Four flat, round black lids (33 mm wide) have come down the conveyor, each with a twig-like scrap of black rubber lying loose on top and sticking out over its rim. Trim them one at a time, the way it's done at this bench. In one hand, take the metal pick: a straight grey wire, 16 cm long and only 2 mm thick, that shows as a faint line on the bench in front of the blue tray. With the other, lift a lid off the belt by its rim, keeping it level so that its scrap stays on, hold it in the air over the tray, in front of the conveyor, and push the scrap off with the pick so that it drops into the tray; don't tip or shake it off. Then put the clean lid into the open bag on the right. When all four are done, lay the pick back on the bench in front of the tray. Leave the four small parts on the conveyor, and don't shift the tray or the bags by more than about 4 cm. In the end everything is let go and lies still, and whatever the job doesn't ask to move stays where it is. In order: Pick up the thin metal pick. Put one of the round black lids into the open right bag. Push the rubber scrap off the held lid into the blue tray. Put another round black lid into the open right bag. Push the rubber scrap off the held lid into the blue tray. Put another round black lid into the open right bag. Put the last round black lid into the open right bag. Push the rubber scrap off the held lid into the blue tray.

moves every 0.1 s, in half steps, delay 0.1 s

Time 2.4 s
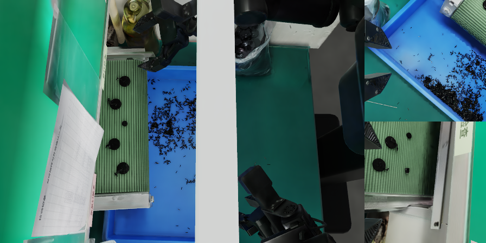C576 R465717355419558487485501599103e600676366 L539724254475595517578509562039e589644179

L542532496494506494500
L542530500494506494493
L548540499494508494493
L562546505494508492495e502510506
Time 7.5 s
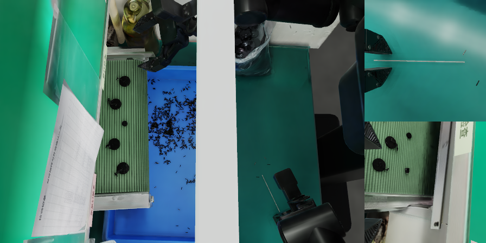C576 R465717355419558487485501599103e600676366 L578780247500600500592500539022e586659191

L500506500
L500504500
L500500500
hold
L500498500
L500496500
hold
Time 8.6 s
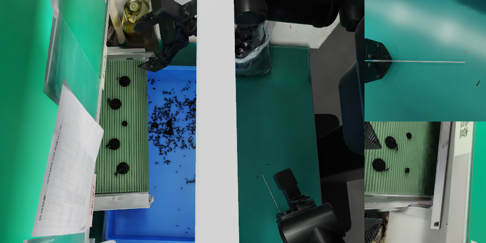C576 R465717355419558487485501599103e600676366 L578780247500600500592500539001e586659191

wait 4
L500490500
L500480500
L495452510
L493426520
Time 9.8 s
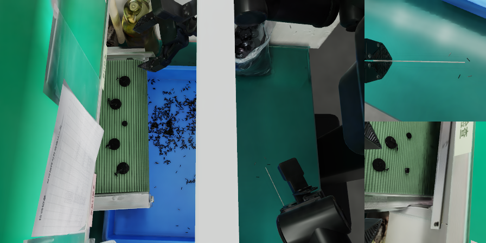C576 R465717355419558487485501599103e600676366 L576761252500600500592500539001e587656189

hold
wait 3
L474486505500506502499
L448474507500510504499
L427466514502512506499
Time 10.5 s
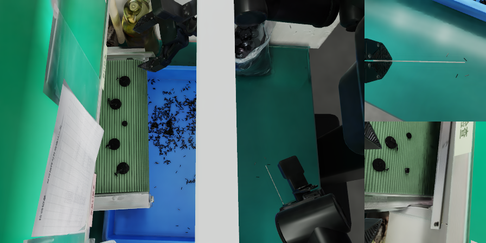C576 R465717355419558487485501599103e600676366 L574759252500600500593500536001e586657189

L427466514500512506499
L425464516500512506499
L427466518502512506499e432492506
L423466514502514508499e418480502
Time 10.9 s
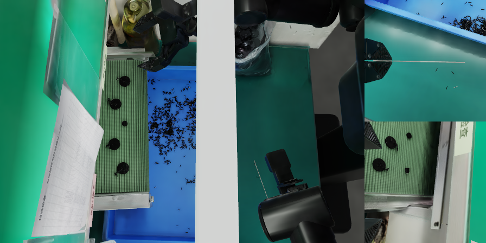C576 R465717355419558487485501599103e600676366 L562752255498600500596502528001e576657191

L417466508500514508499
L416466503500512508499
L420464506500512508499
L423464508500514508499
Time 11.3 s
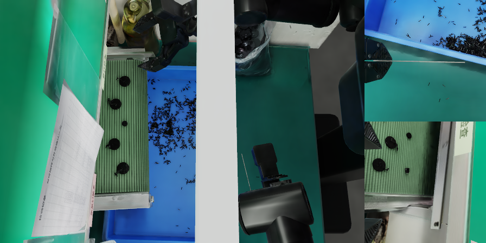C576 R465717355419558487485501599103e600676366 L548745257495600501598505519001e561653191

L423464508500514508499
L412454505499516510499
L404444505499520510499e414422503
L396434496499524512499e412396495
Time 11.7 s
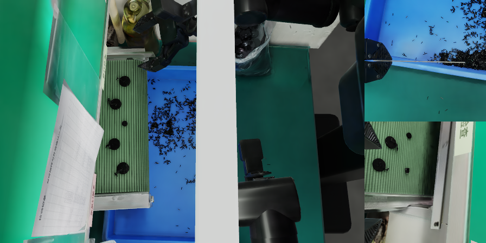C576 R465717355419558487485501599103e600676366 L535738258492600501599508508001e549644192

L389428482497526516499
L393424476497526516499
L403424475497528514499
L408422467497526514499
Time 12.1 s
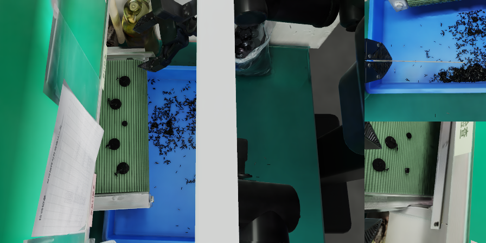C576 R465717355419558487485501599103e600676366 L517725257486599504598514489001e537624189

L414422459497524514499
L420424452497524514499
L429424446497522512499
L433424442497520512499
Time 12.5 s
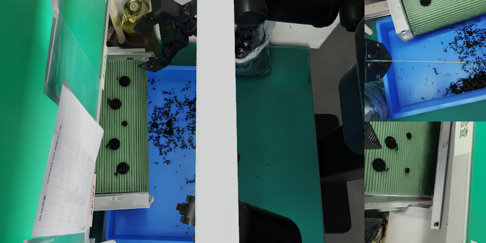C576 R465717355419558487485501599103e600676366 L503711250481598506593520470001e540604183

L433424440499520512499
L456454460500510508499
L477480481
L496496498
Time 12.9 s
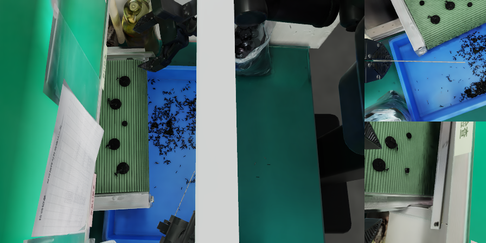C576 R465717355419558487485501599103e600676366 L493701241476597508588525460001e550596176

hold
hold
hold
R499490484500506500460
R500480468500510500460
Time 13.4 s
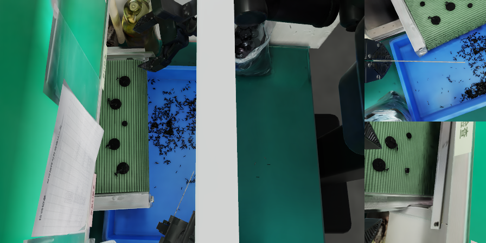C576 R465717355419558489487501599101e600676365 L493700241476597508588526460001e551596176

R497472450498510502460e493502480
R496470454500512502465e491502487
R498482472502506500480
R497492484498500500489
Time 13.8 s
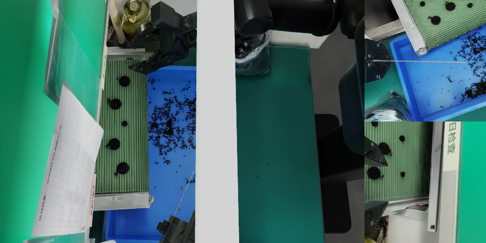C576 R465712348419558496495500600054e599677361 L493700241476597508588526460001e551596176

R498498496
hold
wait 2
R494510498500502500500e498500498
R478536493500508502500e486502491
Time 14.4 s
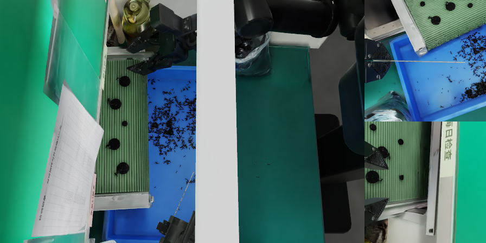C576 R465712347419558496495501600047e598677360 L493700241476597508588526460001e551596176

R467568482500514502500e475504481
R467588472500516498500e467504476
R476580471500514498500e467504476
R485552479500508500500e477502485
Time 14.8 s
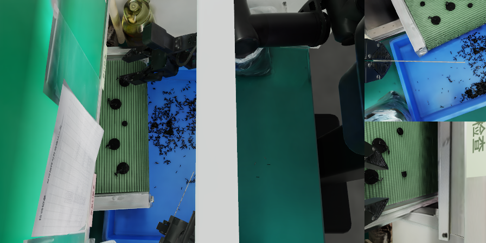C576 R459725345418557505506500600047e594678357 L493700241476597508588525460001e551596176

R495524488e488500493
R498506496
R498498496
R500500496
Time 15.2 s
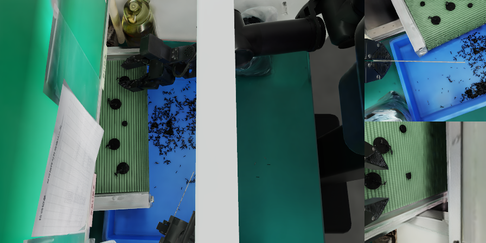C576 R457730343418557507509500600047e592678355 L493700241476597508588525460001e551596176

R500500496
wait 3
R498504500
R496510498
R496514498
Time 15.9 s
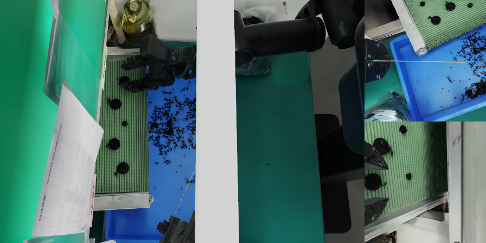C576 R457730343418557507509500600047e592678356 L493700241476597508588525460001e551596176

R496514498e486500537
R498510500e483498547
R498508504
R500506500
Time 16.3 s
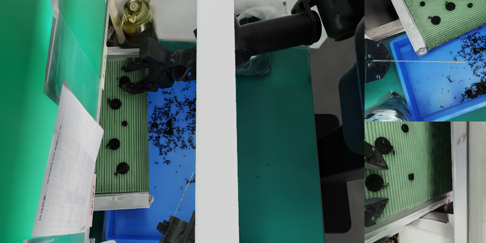C576 R457733342418557507509501600047e590678361 L493700241476597508588525460001e551596176

R500506502e488498529
R500504504e486496539
R498504504
R498504500
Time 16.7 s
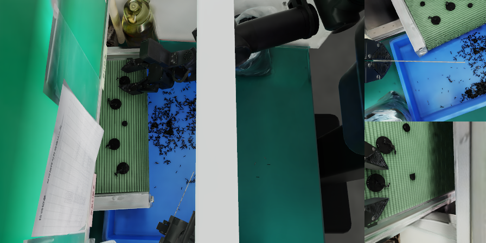C576 R457734342418557507509501600047e588677365 L493700241476597508588525460001e551596176

R500506502e486496529
R500506502e484494535
R500506504
R500500500500500500500
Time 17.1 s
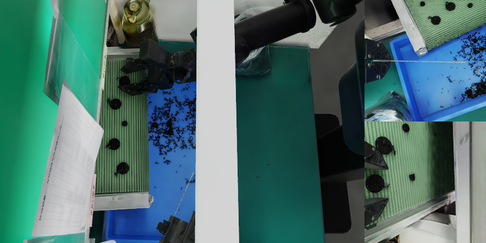C576 R456734342418557507509501600047e586677369 L493700241476597508588525460001e551596176

hold
hold
hold
R500500500500500500476
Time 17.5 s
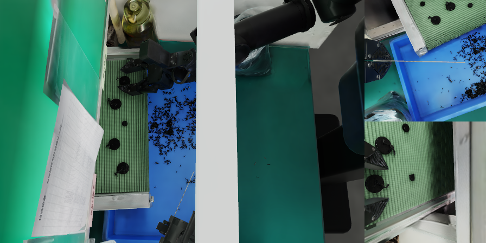C576 R456734342418557507509501600047e586677370 L493700241476597508588525460001e551596176

R500498500500500500475
R500500500500500500482
R500502502500500500492e493496514
R500490502500500500492e493496522
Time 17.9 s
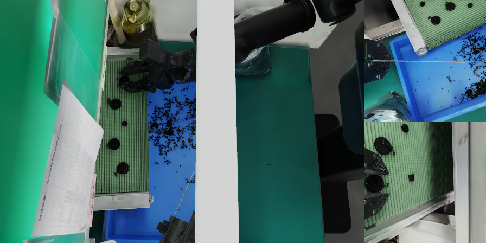C576 R456734342418557507509502600031e586677370 L493700241476597508588525460001e551596176

R500480502502498500492
R498462498
R498448498
R496464502e493494522
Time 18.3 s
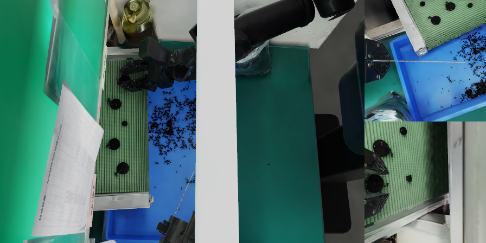C576 R456729342418557507509501600031e586676373 L493700241476597508588525460001e551596176

R498486504e493496518
hold
hold
hold
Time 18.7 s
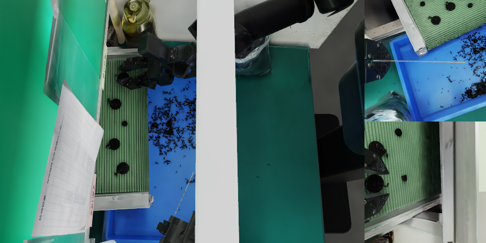C576 R456727342418557507509501600031e585675375 L493700241476597508588525460001e551596176

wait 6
R500500496e502500498
R507498480500492502490e510502495
R516494461500484504490e525504491
R531496444498478506490e539504486
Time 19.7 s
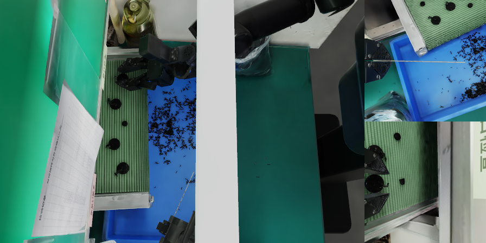C576 R456725339417555503504501600031e587675375 L493700241476597508588525460001e551596176

R544494430498474506490e551504481
R556494423498470506490e559502477
R567490417498466506490e565498475
R576490420500466504490e572494474
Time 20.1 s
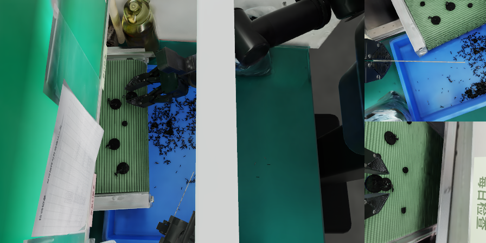C576 R465722324415550484482501598031e596676371 L493700241476597508588525460001e551596176

R584490424502464502490e574492470
R590492431502464500490e576486470
R593496443504468496490e574482470
R595496453504470494490e572478472
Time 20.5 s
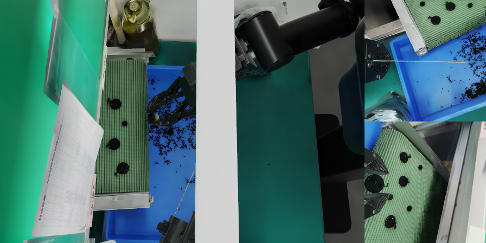C576 R481719308421548462456498590031e610674366 L493700241476597508588525460001e551596176

R590498465504474492490e566476473
R583502478506478492490e559476475
R575504486506480492490e551476479
R563504491506484492490e541478482
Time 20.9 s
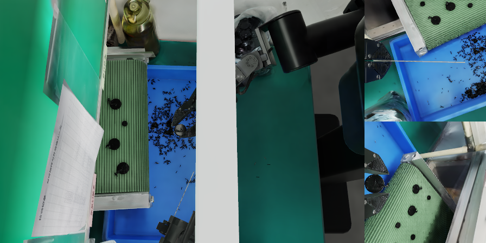C576 R499718300432553449438496579031e622670361 L493700241476597508588525460001e551596176

R546504498504490492490e531484486
R528502500502496494490e519490491
R512504505e508494496
R504504502
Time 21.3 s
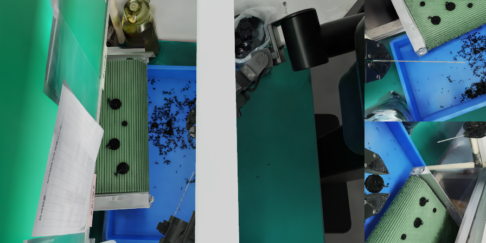C576 R507718299438557447433496574031e627667359 L493700241476597508588525460001e551596176

R504504500
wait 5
L496508506e486500507
L487532525498500500499e450506529
L483562555e411522559
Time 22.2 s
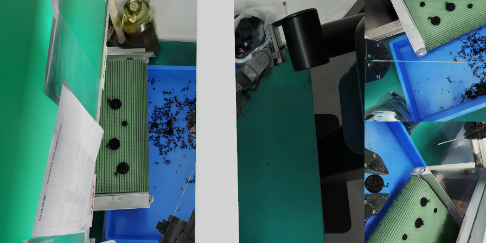C576 R507719299438558447433496574031e628667358 L492702242475597508588526460001e548596178

L495584588e394544580
L513584601e405558583
L524564583502504496499e439550563
L520532543e474526529
